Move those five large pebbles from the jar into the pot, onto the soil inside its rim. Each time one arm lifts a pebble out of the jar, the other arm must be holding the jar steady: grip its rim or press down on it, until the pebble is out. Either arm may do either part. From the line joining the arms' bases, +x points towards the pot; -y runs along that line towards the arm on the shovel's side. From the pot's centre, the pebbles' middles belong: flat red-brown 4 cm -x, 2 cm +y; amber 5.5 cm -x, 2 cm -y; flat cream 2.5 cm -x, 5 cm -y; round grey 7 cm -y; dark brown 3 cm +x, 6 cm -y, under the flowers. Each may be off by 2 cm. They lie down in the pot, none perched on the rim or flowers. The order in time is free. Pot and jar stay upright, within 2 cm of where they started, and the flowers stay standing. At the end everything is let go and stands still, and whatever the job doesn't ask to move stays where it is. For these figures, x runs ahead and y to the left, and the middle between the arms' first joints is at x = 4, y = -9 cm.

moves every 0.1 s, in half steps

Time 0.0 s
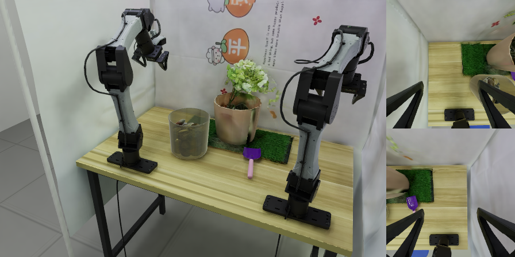C528 R622598488518589541591501458099 L461593565521586547590503456098

R470506502501494498500
R441512505499488497500
R419512505502482496500
R444498503505490494500
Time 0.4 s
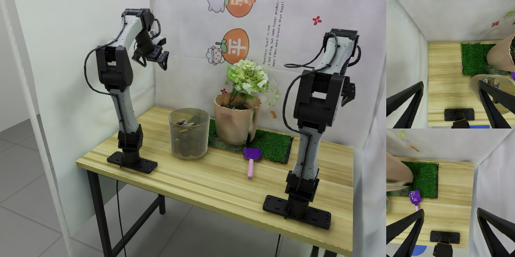C528 R613601489514590541594501467099 L461593565521586547590503456098

R445498501508492493460
R437504503506488492460
R419510503505482494460
R447502502505490494475
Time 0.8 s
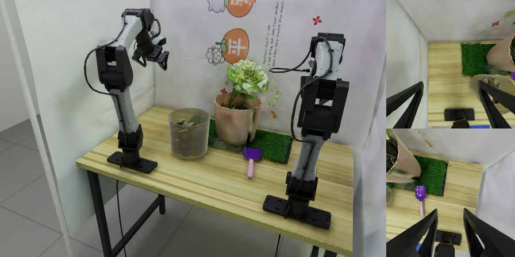C528 R601603490511590543598498478043 L461593565521586547590503456098

R450502501505492494486
R441506505506488492500
R424510503506482492500
R450504501507492495500
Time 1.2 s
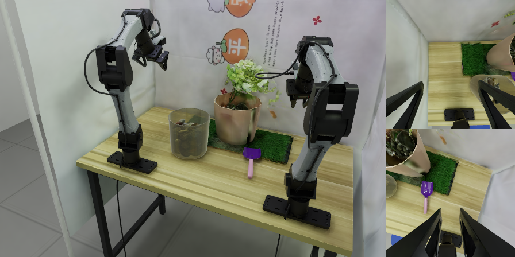C528 R590605491509589544599495491035 L461593565521586547590503456098

R452504502507494495500
R444506504508490493500
R426510504508484493500
R453504503509492496500
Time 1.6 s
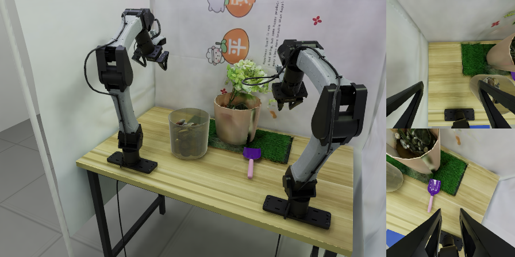C528 R579608491506589546600492502035 L461593565521586547590503456098

R453504503509494496500
R444506504510490494500
R425510506510484494500
R453506505509494496500
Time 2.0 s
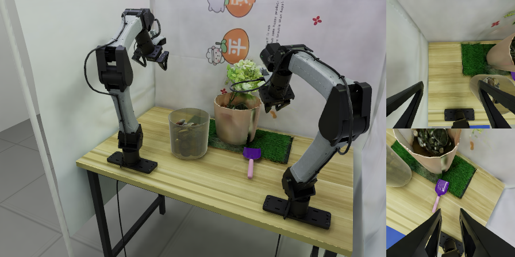C528 R568610492503587549598489513035 L461593565521586547590503456098

R453508507507494495500
R443514511508490493500
R424518512506484492500
R451514508505492494500
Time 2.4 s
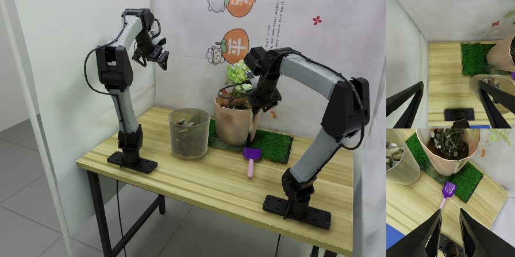C528 R557612492501586551596485524035 L461593565521586547590503456098

R451512508508492493500 L516514479
R441512510511488492500 L531528458501500503500
R427516510509484491500 L539534446
R427522510507482490500 L535532446506496505500
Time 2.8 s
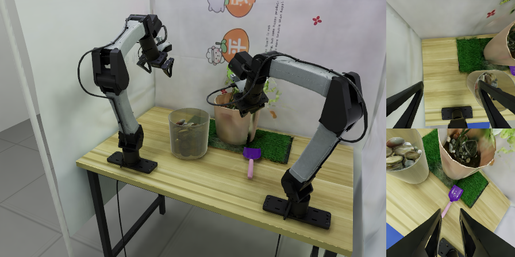C528 R546614493499584554592480533035 L468599558521587544587503451098

R425520510510480489500 L529538448506494510500
R435516509510482489500 L522538457503492511500
R433516508509478487500 L519542463504490513460
R427514510512474486500 L520544465506490514460
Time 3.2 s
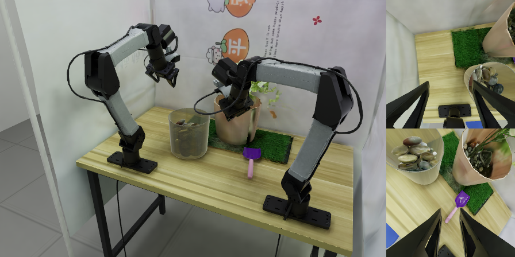C528 R534618494496583555586475544035 L474607549516589542585510448068

R438508511512478490500 L514536473508490511460
R436506510513476489500 L513536475508488511468
R428502512515472488500 L517540471510490512480
R443500511514476489500 L513530480509490509495
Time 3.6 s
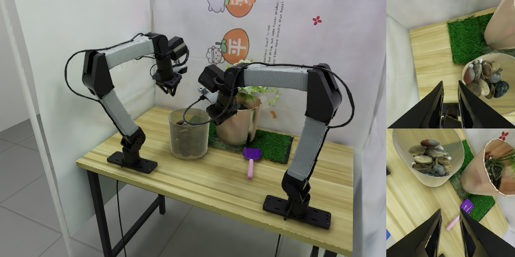C528 R523623495493582557577468556035 L478615542508590542582518446028

R443494511514474489500 L512530481509490509500
R436488514519472490500 L516534479508490511500
R426494513518466487500 L522544471505494516500
R424496512519464485500 L524546472504494518500
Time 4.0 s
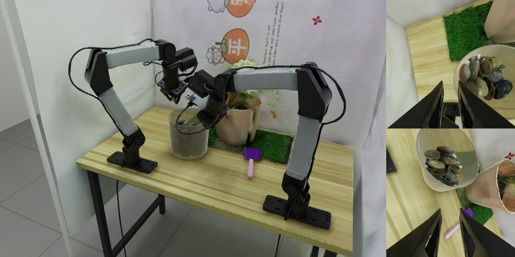C528 R514626495490580560564460565035 L483621536502590544580525445028

R433490512522462484500 L518540473504494518500
R435484512523462485500 L516534474504494518500
R456482511517474489500 L507520486505492512500
R461486509518474487500 L506518488505492512500
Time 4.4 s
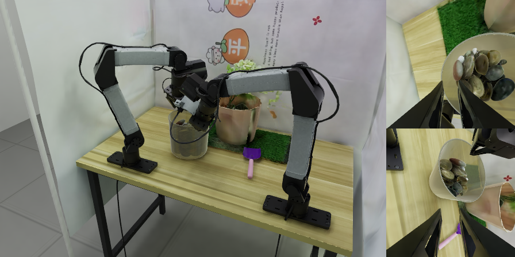C528 R506628496485576563549451572035 L486626531494590544577532445028

R460484511517476489500 L506514489504494513500
R462484507516478490500 L507514490504496513500
R468488506517478489500 L508508493503498511500
R469486507516478490500 L510502494505498507500
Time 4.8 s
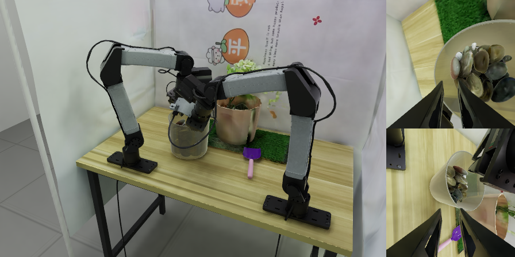C528 R502627497481573565537444574035 L487630529487589543574538444028

R475488505517478489500 L512500495505500507500
R483496502512484490500 L513494498504498505500
R484502501514480487500 L512492499503500506500
R484508501515478483500 L514492498504500509500
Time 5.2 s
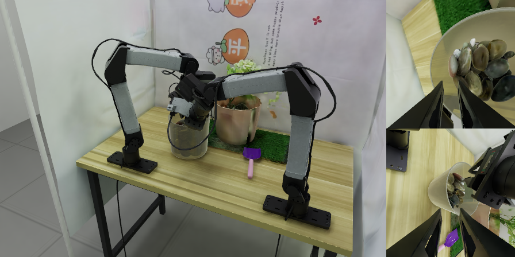C528 R499626498477570568528438573035 L488631527481589543571542443028

R487508500517474480500 L514496498504502509500
R489506499518472478500 L513496500505500507500
R495506497514480482500 L509492505
R497500496508488489500 L510490507
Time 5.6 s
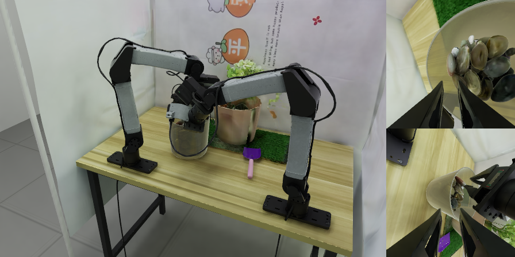C528 R498628499475568569513431572035 L488632526477587542567546442028

R497494496505494496500 L508488506505500496500
R496494498 L508488506
R495494497 L508490506
R496494498 L506492505
